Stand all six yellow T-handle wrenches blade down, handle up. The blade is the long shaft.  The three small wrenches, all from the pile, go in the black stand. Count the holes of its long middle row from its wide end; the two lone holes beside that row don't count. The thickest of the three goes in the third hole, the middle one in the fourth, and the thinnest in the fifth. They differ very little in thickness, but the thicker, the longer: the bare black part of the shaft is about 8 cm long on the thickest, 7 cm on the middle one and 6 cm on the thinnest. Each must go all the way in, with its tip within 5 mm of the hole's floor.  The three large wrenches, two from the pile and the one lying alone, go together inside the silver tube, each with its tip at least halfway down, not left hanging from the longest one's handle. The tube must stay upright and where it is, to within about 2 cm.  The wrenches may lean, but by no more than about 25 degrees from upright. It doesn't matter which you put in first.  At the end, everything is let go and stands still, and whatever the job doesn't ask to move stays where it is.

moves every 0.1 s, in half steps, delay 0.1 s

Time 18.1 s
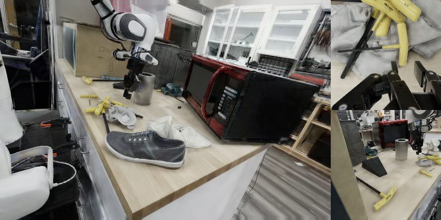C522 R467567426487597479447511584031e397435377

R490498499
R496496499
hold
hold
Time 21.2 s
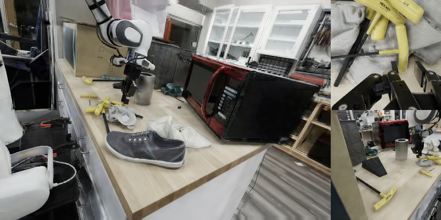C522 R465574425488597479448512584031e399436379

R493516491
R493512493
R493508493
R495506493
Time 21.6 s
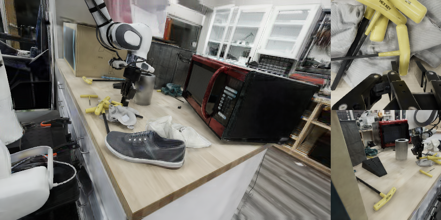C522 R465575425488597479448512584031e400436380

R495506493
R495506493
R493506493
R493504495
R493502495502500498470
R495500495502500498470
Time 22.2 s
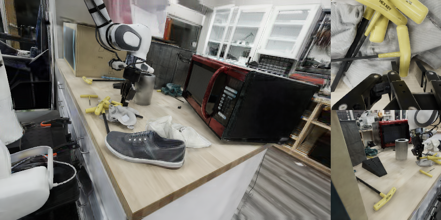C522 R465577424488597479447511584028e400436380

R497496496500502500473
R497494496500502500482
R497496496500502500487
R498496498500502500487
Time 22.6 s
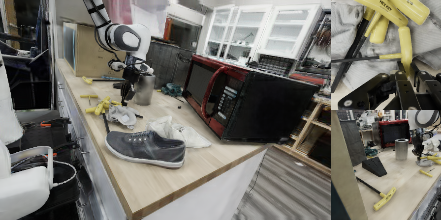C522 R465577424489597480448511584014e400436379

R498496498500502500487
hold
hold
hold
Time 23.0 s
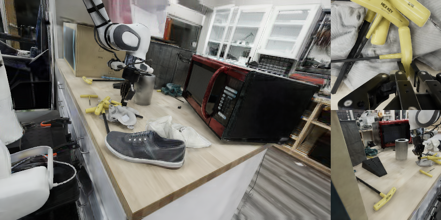C522 R465576423489597480448511585014e400436379

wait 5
R496478503
R496458503
R481436511
R465420521
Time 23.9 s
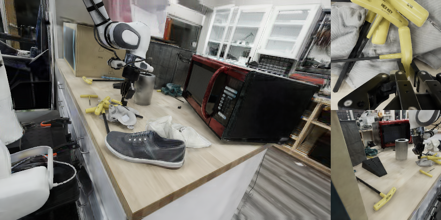C522 R465573424489597480448512585014e397435377

R438418549
R415422572
R418438606
R431454629
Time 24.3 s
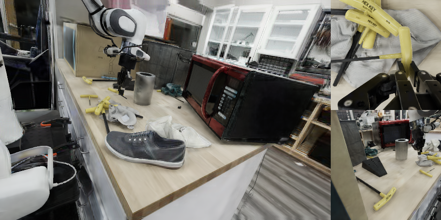C522 R455562432491598480448512585014e391433374

R453468644
R470478651499500506490
R481488644499502508490
R488496635497502508490
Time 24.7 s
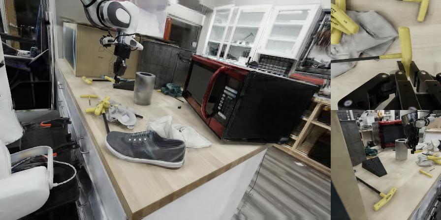C522 R448555451492598481448512584014e390434378

R494502606497502508490
R497504583497502508490
R499506555497502508490
R499506535497502508490
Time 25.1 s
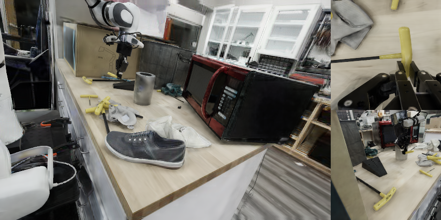C522 R448555463492598481448512584014e394436384

R497506523497502506490
R497506519499502506490
R494506517499500506490
R494506517499500506490
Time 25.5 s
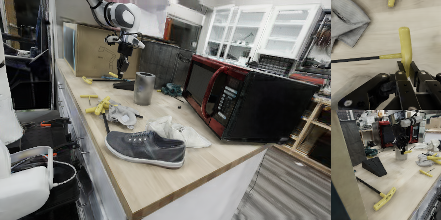C522 R448555464491598481448512585014e395437386

R496506515499500506490
R497504510
R501504506
hold
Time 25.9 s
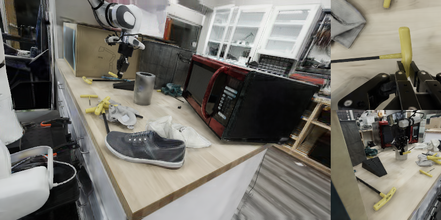C522 R447556466489597480448511585014e396437388

hold
R501498496
R499496496
R499496496
R499496496
R499496496
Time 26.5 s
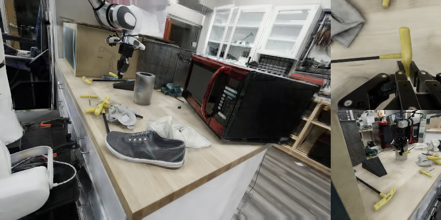C522 R447556466488597480448511585014e397438388

R499496496
R500496498
R498496498
hold
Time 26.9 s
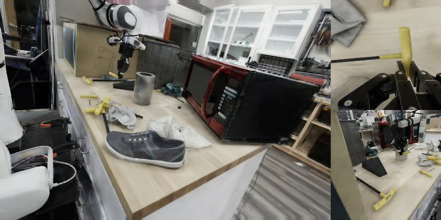C522 R447556466488597480448511585014e397438388

hold
hold
R499502496
R499504496
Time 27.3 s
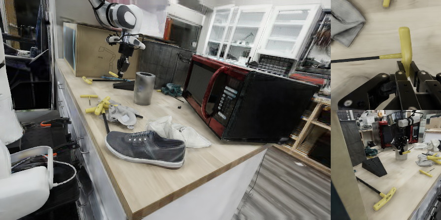C522 R447555466488597480448511585014e396438388

R499504496
R500504498
R498502498
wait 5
R497476496500498498490
R493452491500496498490
R485408480492472497490
R480372472484448498490
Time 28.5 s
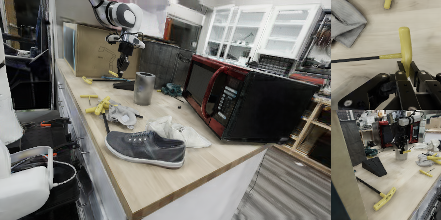C522 R446551465489597479445511583014e394436386

R482358472475420495490
R487358480469400492490
R492368487463390493490
R497378492457388494490
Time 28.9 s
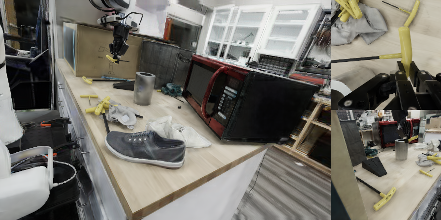C522 R441530460503594465415521548014e387434381

R504386497453388496490
R508388503449388499490
R512394511445390499490
R513398518443392500490
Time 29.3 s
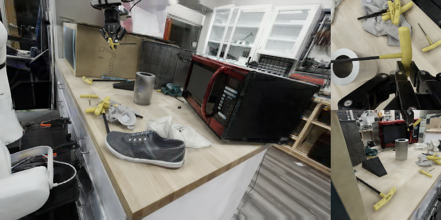C522 R439514458528583452404525487014e383433380

R514410526439396500490
R515420532436398501490
R518436542431400499490
R521448550427402500490
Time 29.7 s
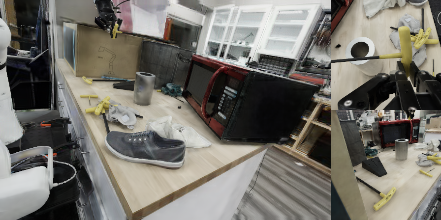C522 R440502461554568451426511433014e380433380

R524468557423406496490
R527486561419408495490
R530508571416410491490
R531526580414410490490
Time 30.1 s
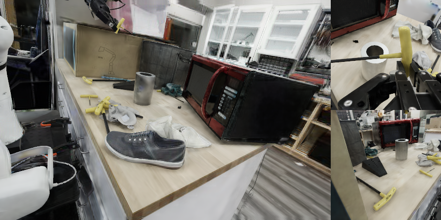C522 R442497467576549458465478409014e378433381

R535546592412412488490
R536558598411416486490
R538572602408420480490
R539582606406422479490
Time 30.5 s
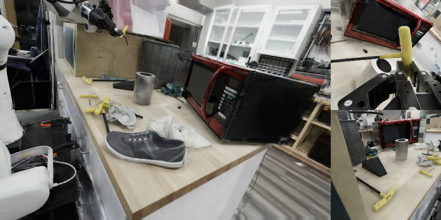C522 R447504477593528476498438422014e379435386

R539596608405424473490
R539604610405426471490
R548618611411434470490
R553630610419442471490
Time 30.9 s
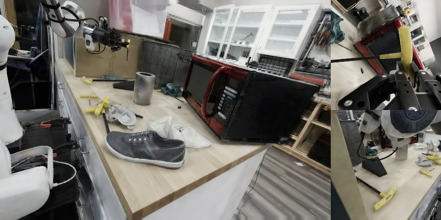C522 R453516490600507503507408462014e384438395

R552628602440458478490
R549622592460470487490
R537596580477482495490
R530570573488488500490
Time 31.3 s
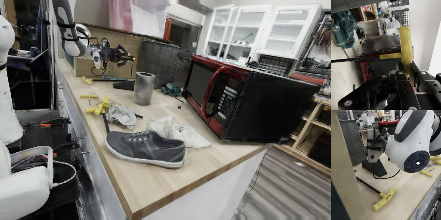C522 R461533499598499519501401488014e390445405

R518542560496492503490
R511526549498494502490
R505518540501494504490
R503514536501494504490
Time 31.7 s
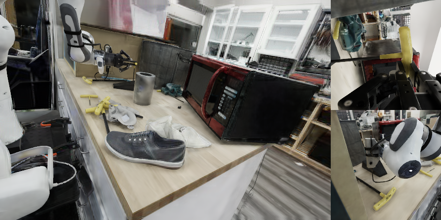C522 R462536502598499520501400490014e392448409

R503514534501494504490
R502516532499494504490
R504516528498494502490
R504514518
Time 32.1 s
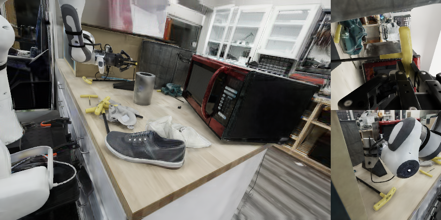C522 R462537505598499522501400490014e393449410

R503510510
R501504504
hold
R496496499
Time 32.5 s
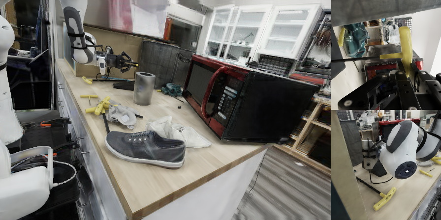C522 R463539506597500522502400491014e394450411

R496496499
R497496496
R499496496
R499496496
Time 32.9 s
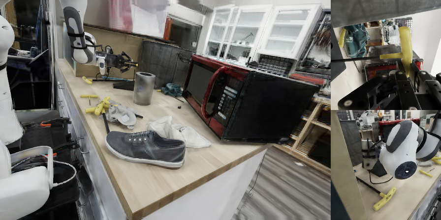C522 R463539507597500523502400491014e394450411

R499496496
R499496496
R499496496
R498498498
R496502501
R496504501
R496506503
R496510503
R497512505
R497514506
R495516507
R497516506
R497514506
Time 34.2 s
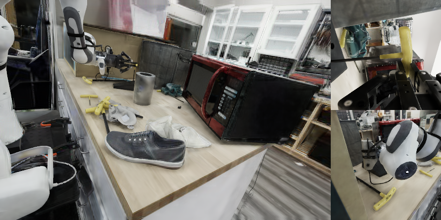C522 R462539507597500523503400491014e394450412

R499512506
R499510506
R499508506
R499508506
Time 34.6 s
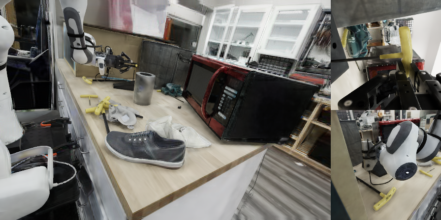C522 R462540507597501523503400491014e394451412

R499504506
hold
hold
R500496498
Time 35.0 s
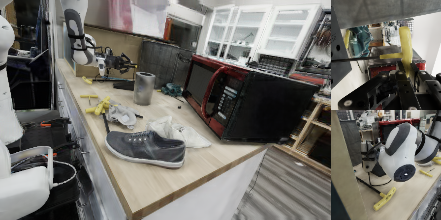C522 R462541508597501523503400491014e394451413

R501496496
R501498496
R501498496
hold
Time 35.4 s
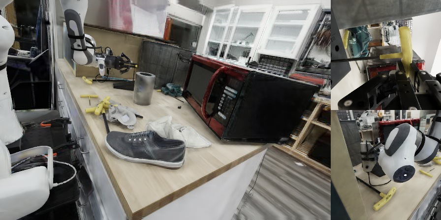C522 R462541508597500523502400491014e394452413

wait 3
R500502498
R500504498
R500506498
R500508498
R498512498
R498514500
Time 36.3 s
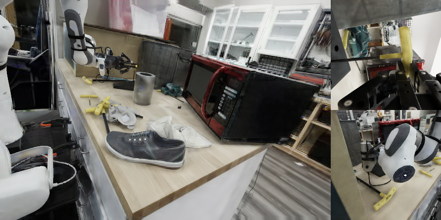C522 R462541508597500523502400491014e394452414

R498514500
R500512500
R500510500
R502506500
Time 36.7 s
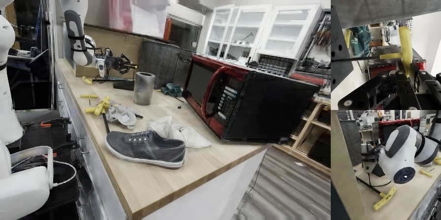C522 R462542508597500523502400491014e394452414

R500504502
R500504502
R500504502
hold
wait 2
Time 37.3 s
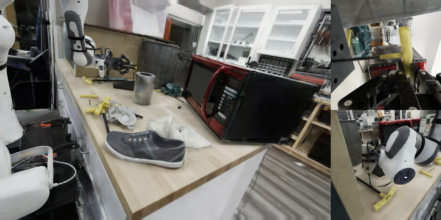C522 R462543508597500523502400491014e394453414

hold
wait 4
R500506502
R501512504
R503522504
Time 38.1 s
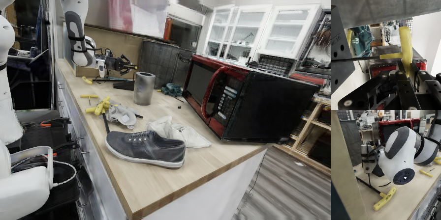C522 R462543508597500523502400491014e395453415

R503530504
R502534502
R500534500
R500526500
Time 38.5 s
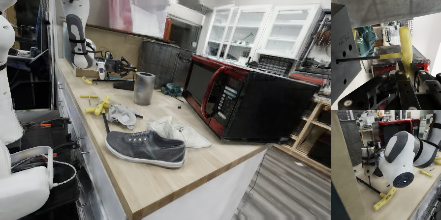C522 R462548508597500523502400491014e395455417

R500520498
R500510500
R500504500
hold
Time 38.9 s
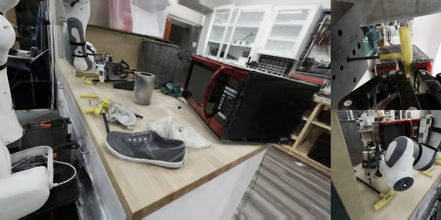C522 R462550508597500523502400491014e396457419

hold
hold
R500500500500500502515
R500500500500500502515
R500502500500500502515
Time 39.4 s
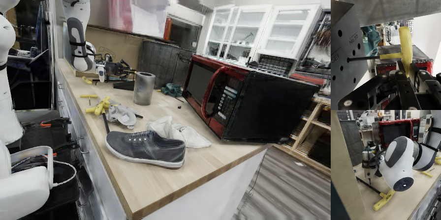C522 R462550508597500523502400491021e396457419

R500502498500500502507
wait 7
R479502493
R460500489
R441488468502502500500
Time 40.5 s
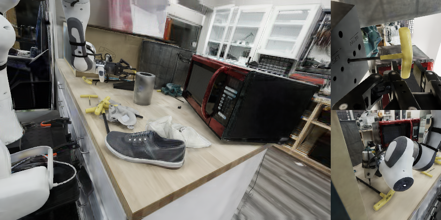C522 R461551508597500523503400491029e395457418

R432474449504502499500
R444462427535516507500
R460454415566528513500
R478452410591538518500
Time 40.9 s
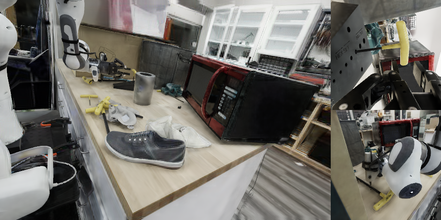C522 R453550502598503518507403476029e392454417

R486456411603542518500
R491462408611546513500
R493466406613548511500
R497468402614552505500
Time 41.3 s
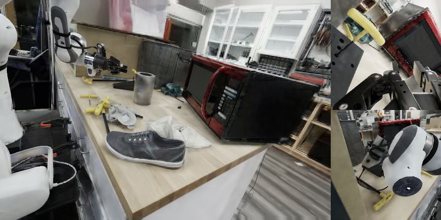C522 R451546490600509498505431428029e390450413

R498470399613554503500
R498472395611556497500
R497474393610558491500
R497476389609560485500
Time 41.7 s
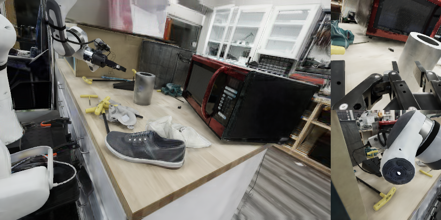C522 R451545478596518478481483403029e389447409

R498478385606562481500
R498480383604564478500
R498482383601566474500
R500486383601568470500
